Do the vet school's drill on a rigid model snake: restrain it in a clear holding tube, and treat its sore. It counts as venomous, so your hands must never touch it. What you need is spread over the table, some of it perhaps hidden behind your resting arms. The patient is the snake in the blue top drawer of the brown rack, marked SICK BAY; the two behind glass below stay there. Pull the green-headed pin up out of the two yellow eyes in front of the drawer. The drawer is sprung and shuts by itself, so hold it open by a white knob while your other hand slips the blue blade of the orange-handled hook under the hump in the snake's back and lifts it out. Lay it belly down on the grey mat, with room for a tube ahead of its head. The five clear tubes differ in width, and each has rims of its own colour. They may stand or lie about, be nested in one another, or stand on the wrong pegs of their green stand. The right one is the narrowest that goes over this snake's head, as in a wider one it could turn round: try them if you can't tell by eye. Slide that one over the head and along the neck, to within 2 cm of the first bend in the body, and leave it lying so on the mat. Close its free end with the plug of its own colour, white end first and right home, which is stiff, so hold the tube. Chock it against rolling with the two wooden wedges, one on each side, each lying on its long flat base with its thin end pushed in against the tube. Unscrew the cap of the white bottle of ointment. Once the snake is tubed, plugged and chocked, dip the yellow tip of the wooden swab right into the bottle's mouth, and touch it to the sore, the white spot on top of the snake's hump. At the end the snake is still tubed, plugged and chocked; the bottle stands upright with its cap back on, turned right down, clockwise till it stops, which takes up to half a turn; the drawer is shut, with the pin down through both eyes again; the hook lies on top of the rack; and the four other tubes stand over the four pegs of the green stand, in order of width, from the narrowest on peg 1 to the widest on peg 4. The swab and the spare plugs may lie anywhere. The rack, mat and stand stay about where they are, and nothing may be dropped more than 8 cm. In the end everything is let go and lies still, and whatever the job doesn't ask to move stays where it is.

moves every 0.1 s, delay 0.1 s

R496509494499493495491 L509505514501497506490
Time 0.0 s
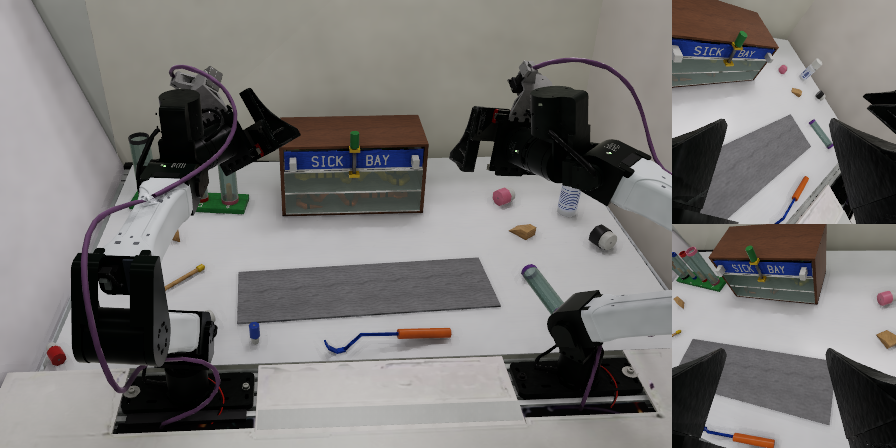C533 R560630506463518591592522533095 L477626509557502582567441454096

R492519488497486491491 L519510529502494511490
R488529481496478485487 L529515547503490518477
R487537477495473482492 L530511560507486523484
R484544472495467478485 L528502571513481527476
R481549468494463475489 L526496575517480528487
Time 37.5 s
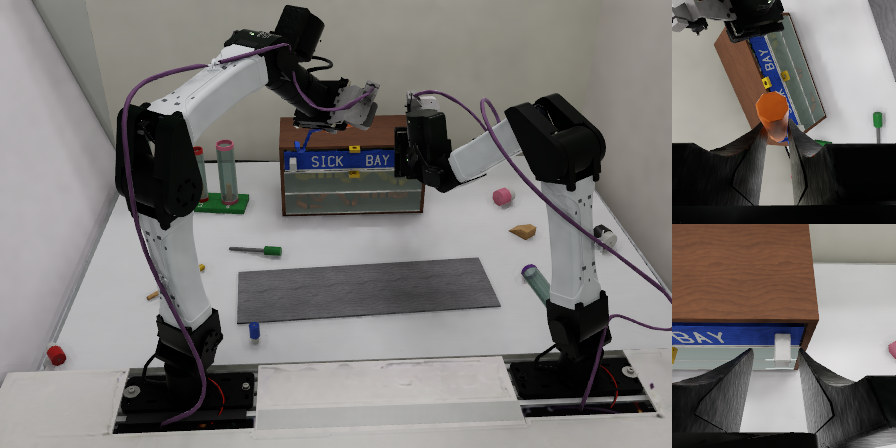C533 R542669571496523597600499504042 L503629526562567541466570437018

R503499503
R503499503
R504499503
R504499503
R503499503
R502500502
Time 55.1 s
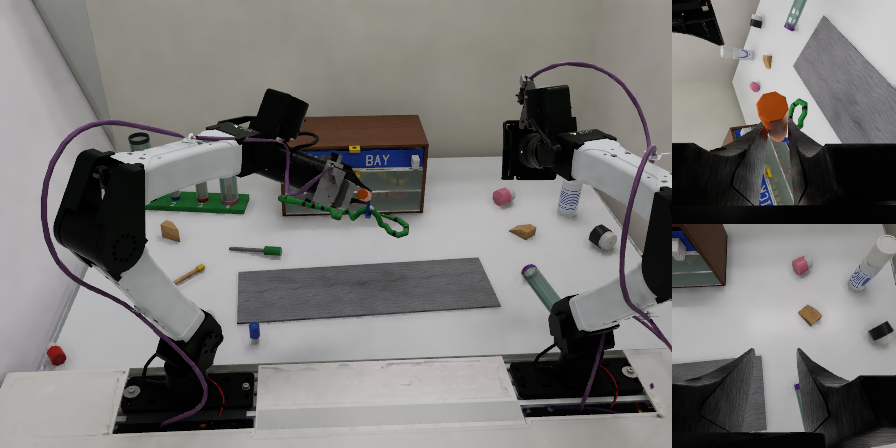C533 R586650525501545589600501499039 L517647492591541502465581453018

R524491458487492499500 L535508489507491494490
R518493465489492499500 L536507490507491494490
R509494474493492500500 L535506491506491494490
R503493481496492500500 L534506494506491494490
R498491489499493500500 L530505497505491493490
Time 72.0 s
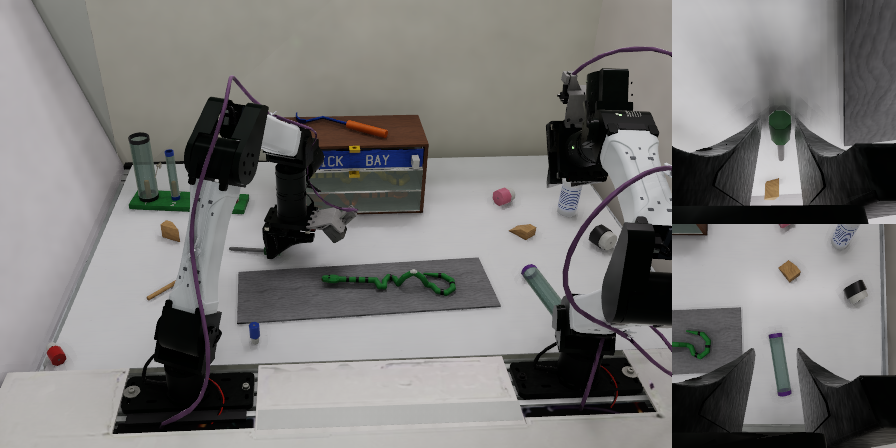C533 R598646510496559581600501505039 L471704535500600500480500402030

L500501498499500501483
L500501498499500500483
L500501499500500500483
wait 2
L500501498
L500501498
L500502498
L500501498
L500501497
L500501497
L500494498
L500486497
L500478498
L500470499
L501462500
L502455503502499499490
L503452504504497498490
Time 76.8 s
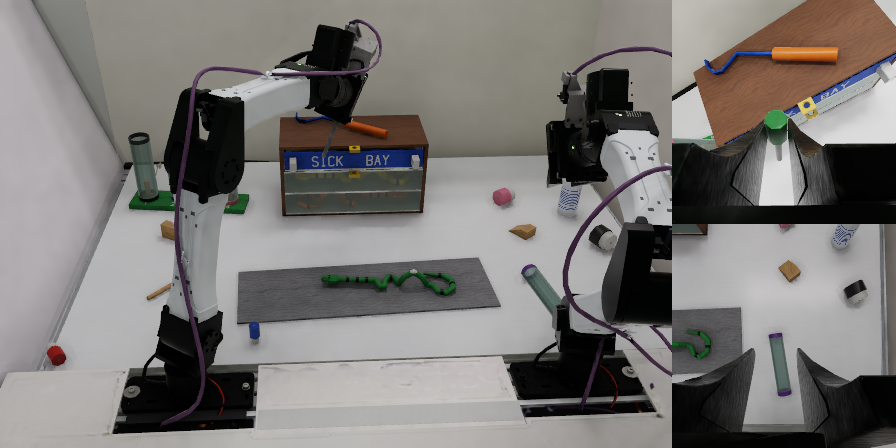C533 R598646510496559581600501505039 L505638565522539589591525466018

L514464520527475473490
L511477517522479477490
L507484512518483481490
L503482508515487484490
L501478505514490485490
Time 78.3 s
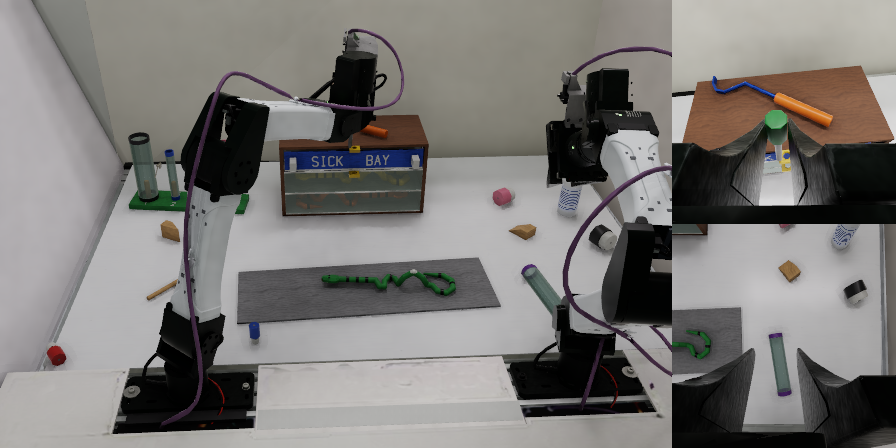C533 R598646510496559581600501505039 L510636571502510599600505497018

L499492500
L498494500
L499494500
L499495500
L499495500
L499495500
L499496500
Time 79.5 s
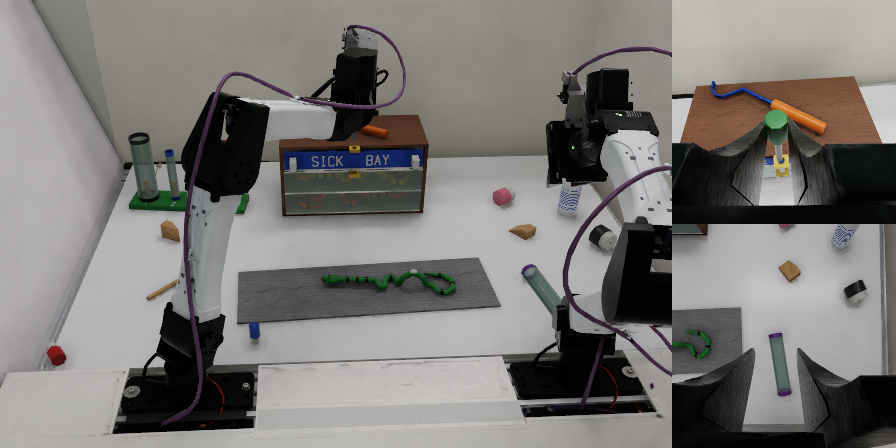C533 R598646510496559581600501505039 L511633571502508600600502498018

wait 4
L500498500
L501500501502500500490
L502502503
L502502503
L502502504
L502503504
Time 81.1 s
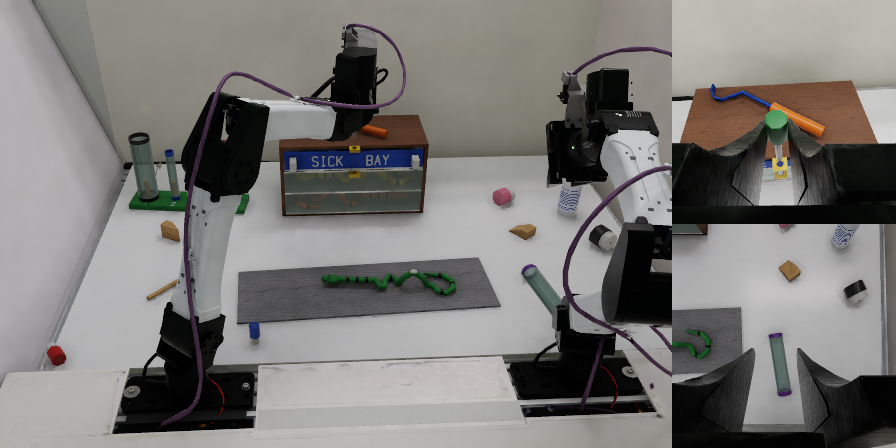C533 R598646510496559581600501505039 L511632572502506600600500498018

L501527502499500503490
L501529502499500503490
L501530502498500503490
L501531502498500503490
L501531502498500503490
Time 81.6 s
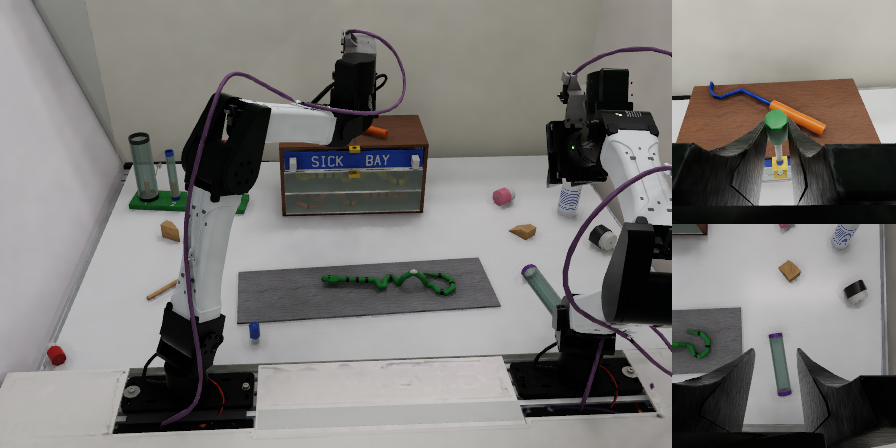C533 R598646510496559581600501505039 L511634571502505600600500498018

L501531502498500503490
L502533503498500503490
L502533503498500503490
L502535503498500504490
L501537502497500504490
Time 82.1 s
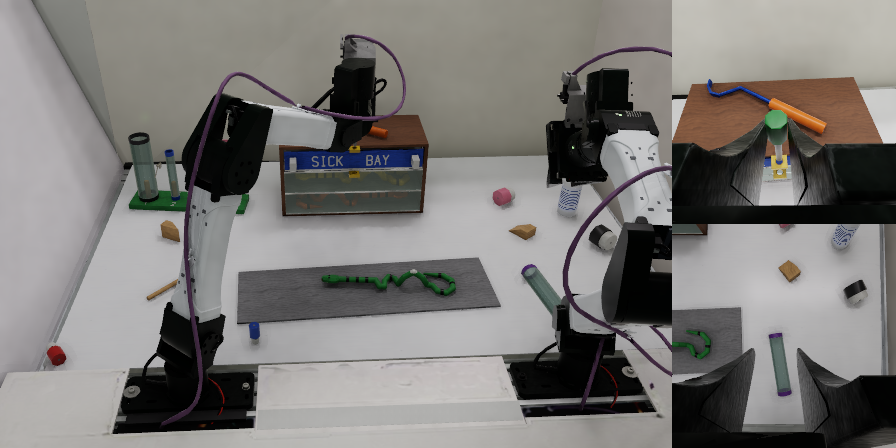C533 R598646510496559581600501505039 L511636571502504600600499498018

L501537502497500504490
L501534502497500503490
L501533502498500503490
L501534502498500503490
L501536502498500503490
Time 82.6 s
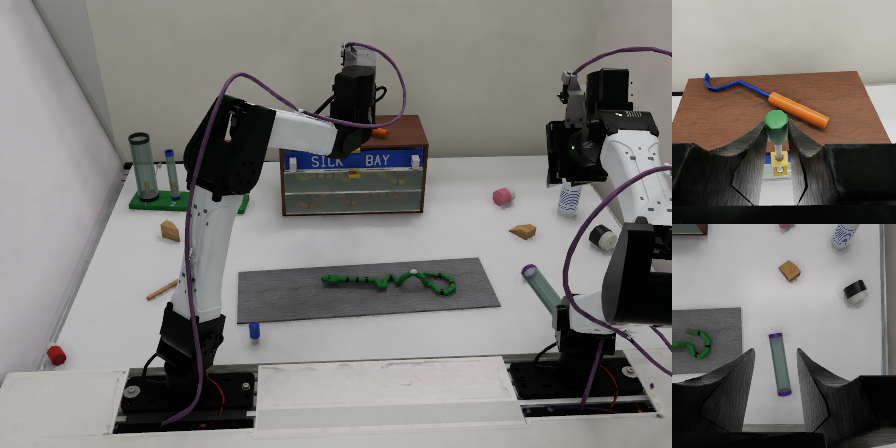C533 R598646510496559581600501505039 L511639571502505600600500498018

L502537502497500504490
L501537502497500504490
L501534502497500503490
L500534501498500503490
L501534501498500503490
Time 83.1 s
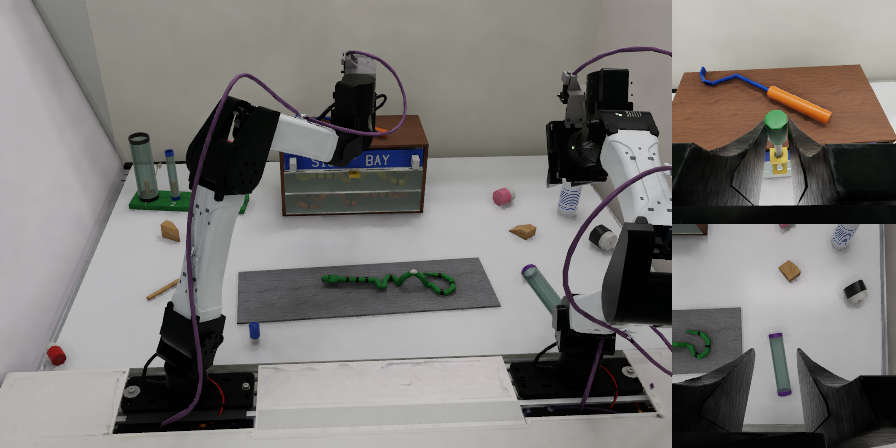C533 R598646510496559581600501505039 L511643572502505600600500498018

L501535501498500503490
L501536501497500503490
L500536501497500503490
L500534501497500503490
L500531501497500503490
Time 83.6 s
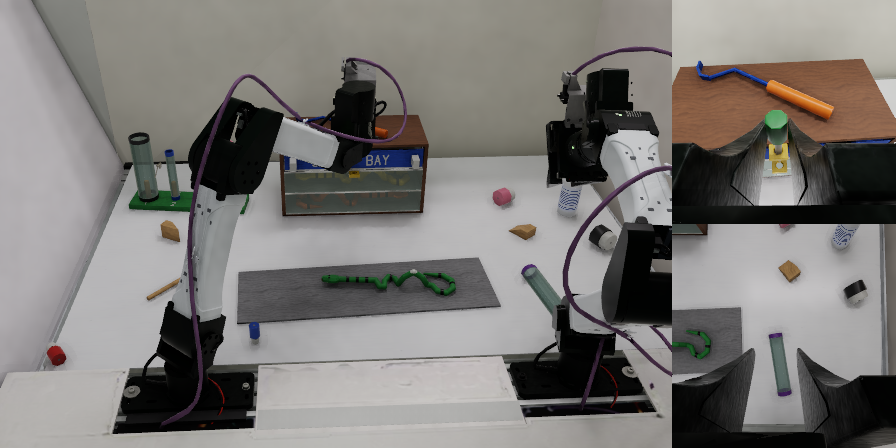C533 R598646510496559581600501505039 L511646572502505600600500498018

L501529500498500503490
L500527500498500503490
L500527500498500503490
L500526501497500503490
L500525501497500503490
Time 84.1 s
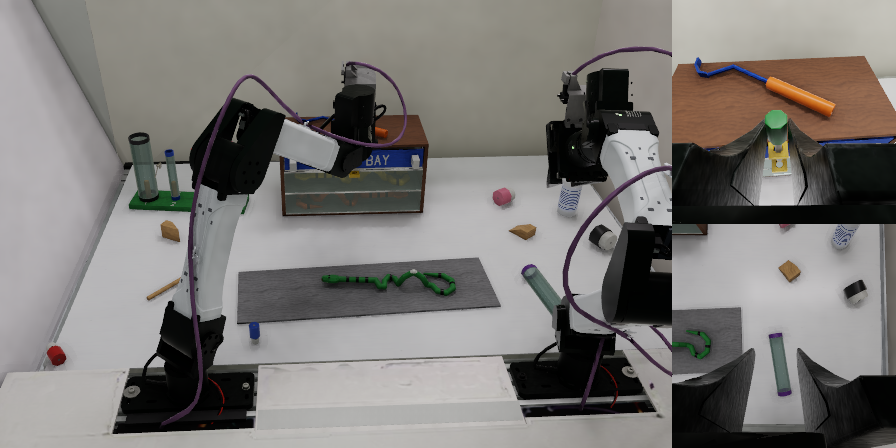C533 R598646510496559581600501505039 L511649572502505600600500498018

L500517500498500502490
L499505499
L500497499
L499496500
L500496499
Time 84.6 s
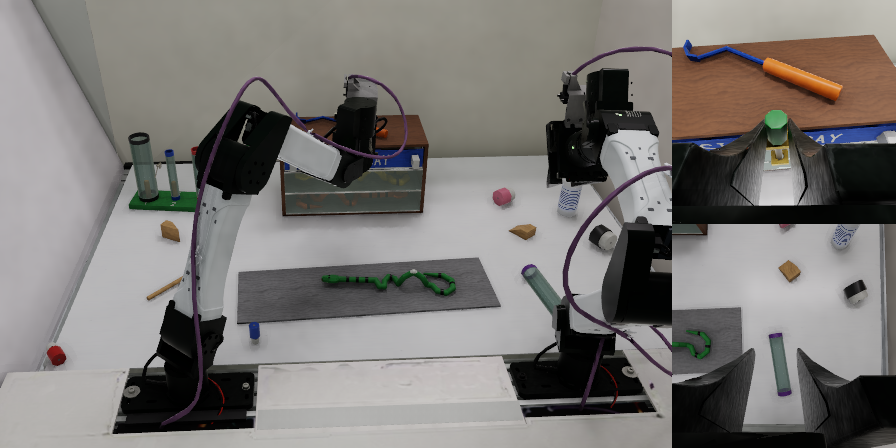C533 R598646510496559581600501505039 L512655572502507600600503498018

L499496500
L500496499
L499496500
L500496499
L500496500
L500496499
L499496500
L500496500
L500496500
L500497500
L500497500
L500497500
L500497500
L500497500
L500497500500500500523
L500497500500500500523
L500497500500500500521
L500497500
L500497500
L500497500
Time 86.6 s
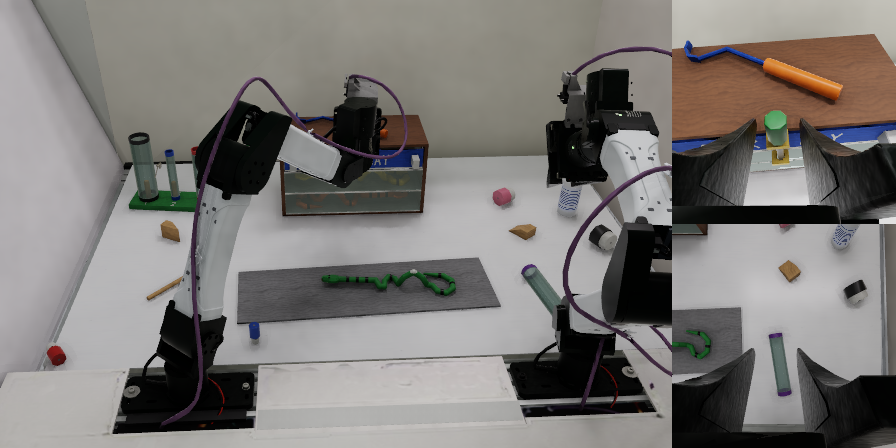C533 R598646510496559581600501505039 L511655572502507600600503498039

L500498500
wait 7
L500493490
L500486481
L499479472
L498479466
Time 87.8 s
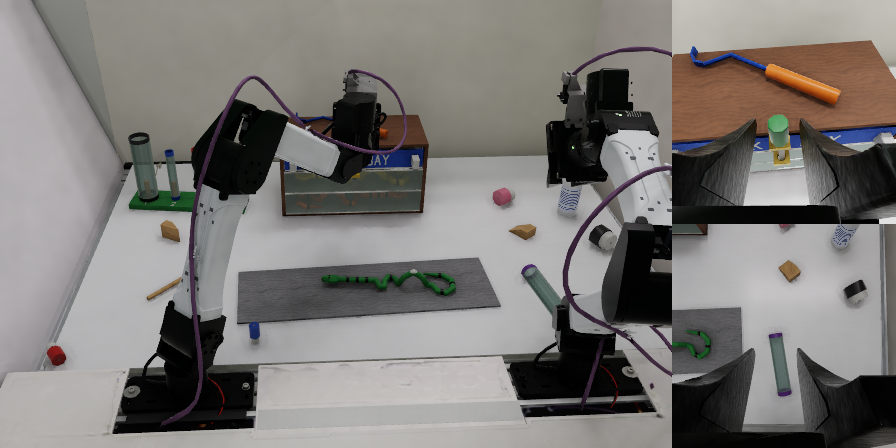C533 R598646510496559581600501505039 L511650570502506600600503498039

L490490470497499501500
L480503478494499503500
L457515491490497504508
L439521500488497504508
L419525508486496503512
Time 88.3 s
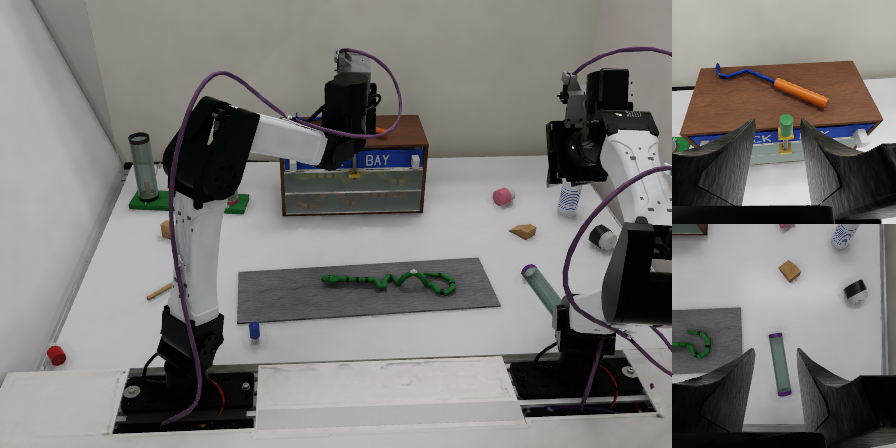C533 R598646510496559581600501505039 L506638561502504600600500498044

L411527510485498502507
L415533509484500502512
L420540508483503501508
L424547507483504501507
L426552507482505500500
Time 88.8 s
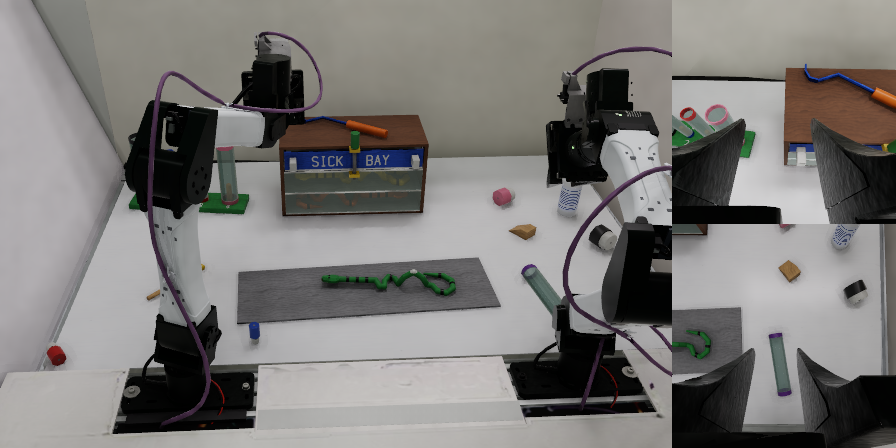C533 R598646510496559581600501505039 L467637567491513599600501509061

L431553506483505500500
L436552506484506499500
L448551506486506500500
L457553508486506500500
L469550509488506500500
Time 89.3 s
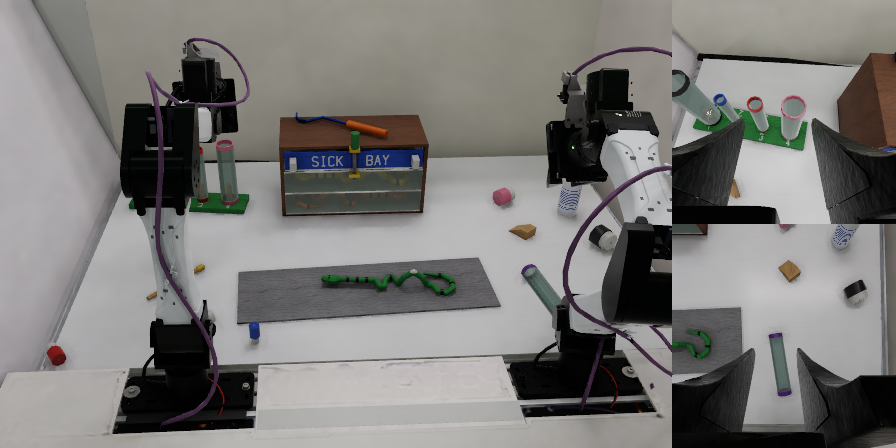C533 R598646510496559581600501505039 L436646569489526596599500512062

L476543509490506500500
L484532508493505501500
L489525507495505501500
L495521506496504501500
L497521505496504501500
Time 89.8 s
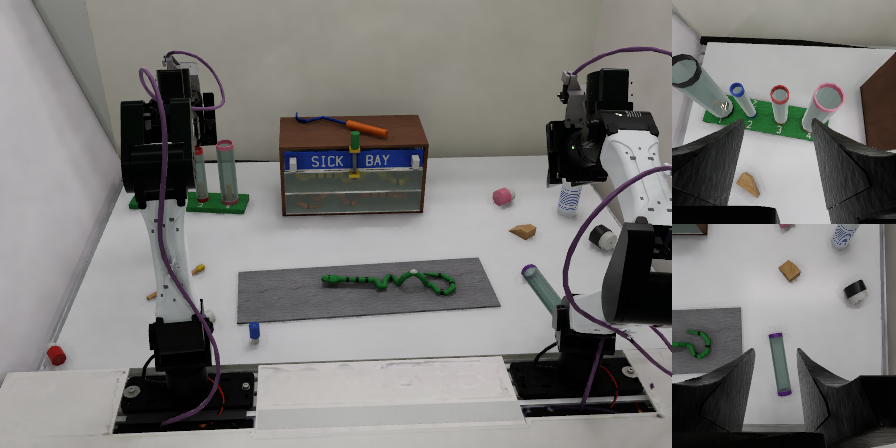C533 R598646510496559581600501505039 L428654571491533594600500510062

L498521505496503501500
L498521505496502501500
L497521505496502500500
L497521505496502500500
L497519504496501500500
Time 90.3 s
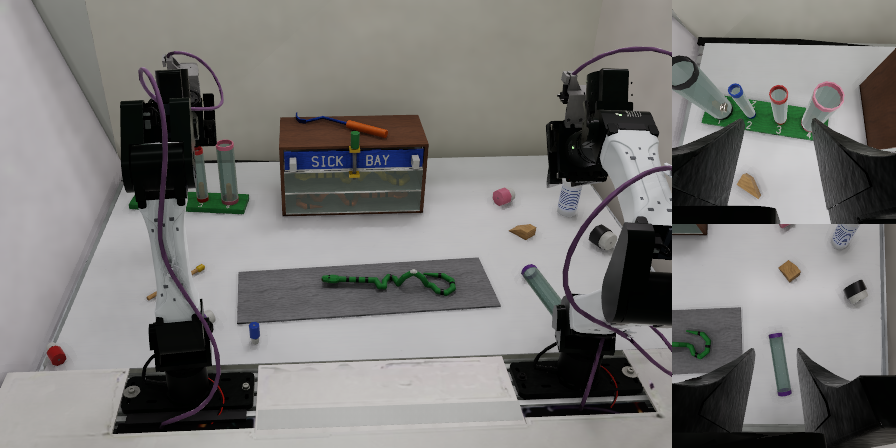C533 R598646510496559581600501505039 L428654571493533594600500508062

L498511502
hold
L501496501
L500496501
L500496501
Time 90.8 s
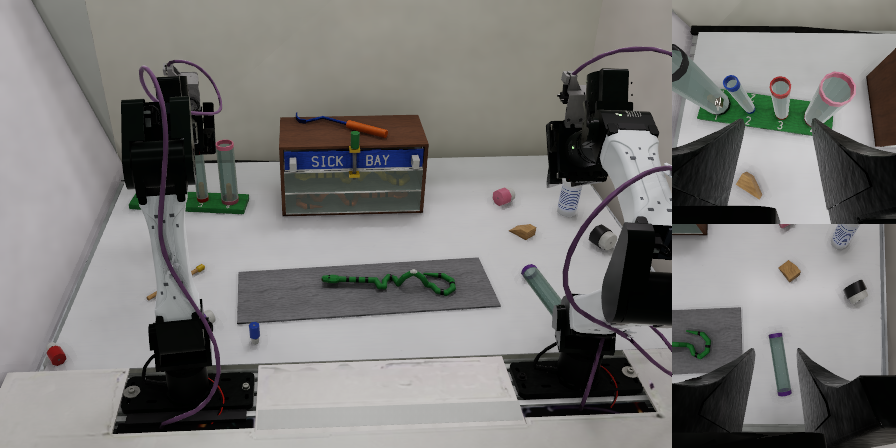C533 R598646510496559581600501505039 L427660572494537593600501507062

L500497500
L500498500
L500498500
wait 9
L499509513501500500489
L498519526501500500489
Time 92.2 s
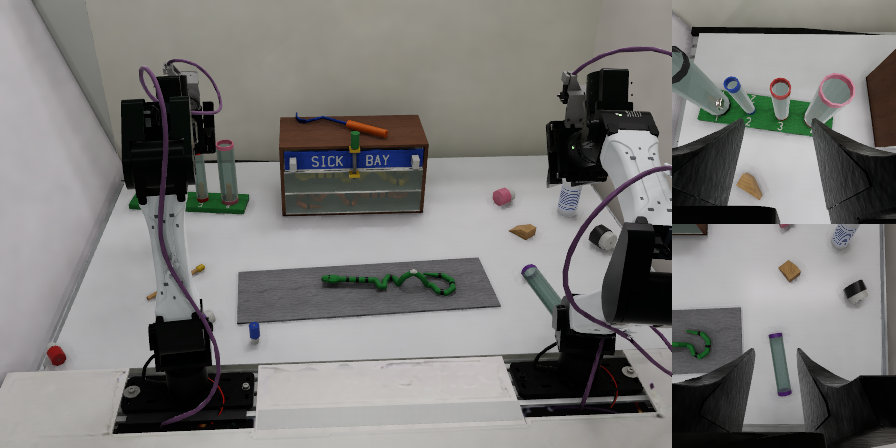C533 R598646510496559581600501505039 L427660572494537593600501507061

L498526533500500500491
L499533531
L501531523
L501521520
L501513518
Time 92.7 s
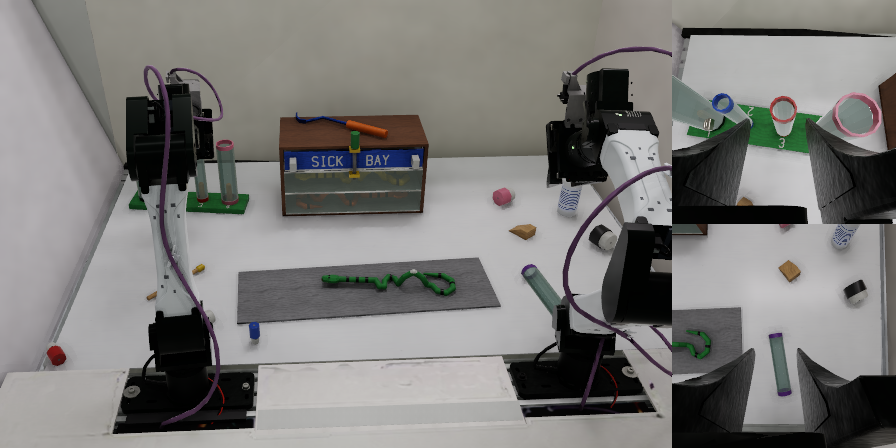C533 R598646510496559581600501505039 L425668581494538592600501507051

L501512515
L501514512
L502515510
L502513507
L503511505
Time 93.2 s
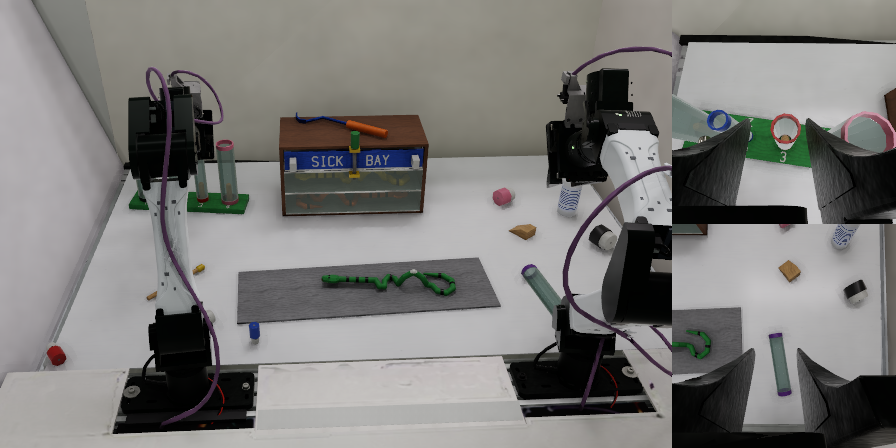C533 R598646510496559581600501505039 L425670586493536593600501507051

L503509503
L503508503
L503509503
L503509503
L503509502
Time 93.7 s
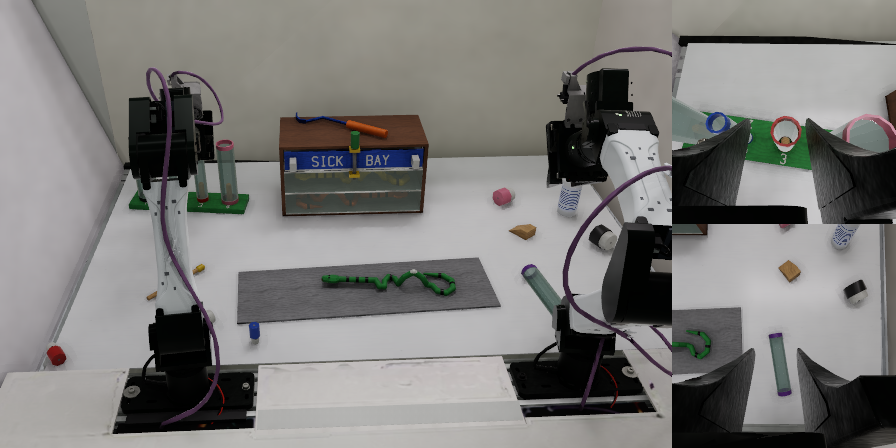C533 R598646510496559581600501505039 L425671586494536593600501507051

L503506501
L501503500
hold
hold
hold
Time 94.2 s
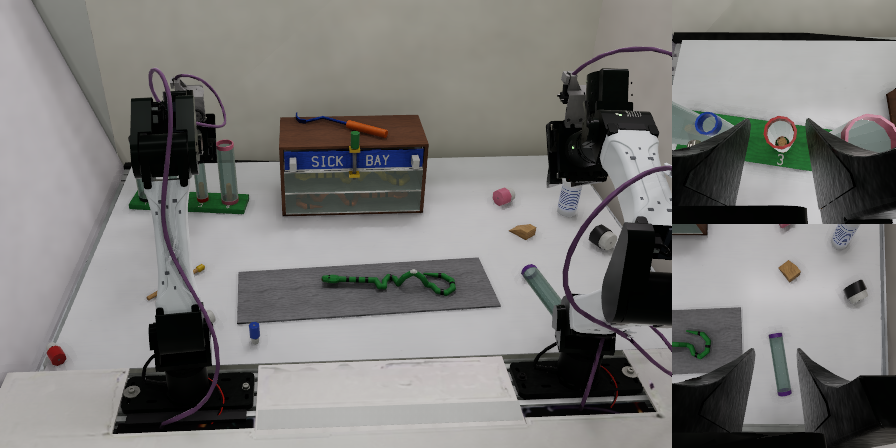C533 R598646510496559581600501505039 L426673587494537593600501506051

hold
L500500500500500500460
L500500500500500500460
L500500500500500500461
L500500499500500500475
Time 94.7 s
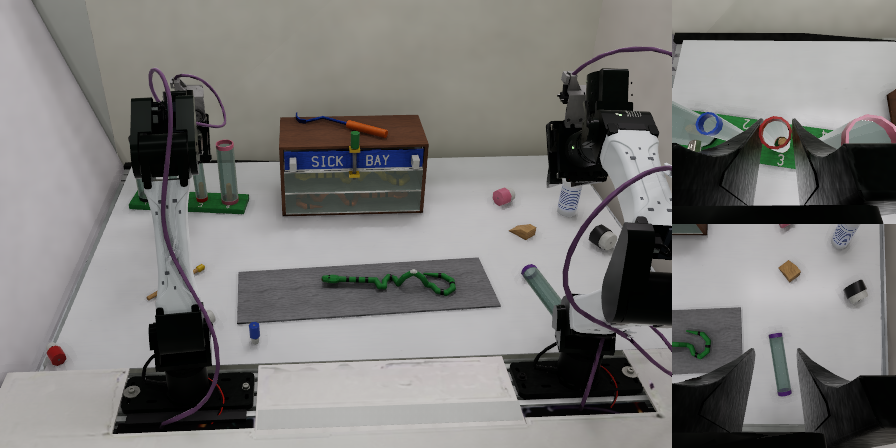C533 R598646510496559581600501505039 L425673587493536593600501507025

L500500500500500500475
L500500499500500500475
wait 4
L500495499501500500490
L500490498
L500485497503500500490
L500479496503500500490
L500474496504500501490
L501469495505500501490
L501464494506500501490
L501461493506500501490
L501461492506500501490
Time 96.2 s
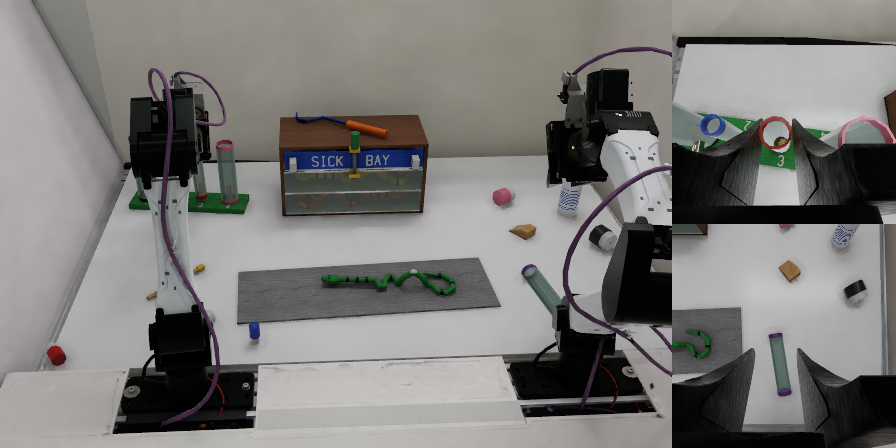C533 R598646510496559581600501505039 L426670587493535594600501507025

L501463492505500501490
L501464493504500500490
L501463493
L500461490
L500457488
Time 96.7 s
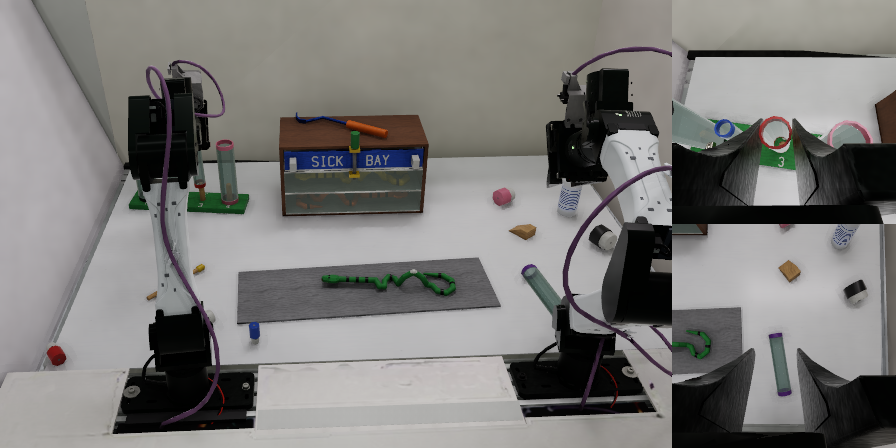C533 R598646510496559581600501505039 L426663586493532595600501507025

L500457479502499499490
L501458472501499499490
L506470460496495494490
L510486450490491489490
L516507437482485482490
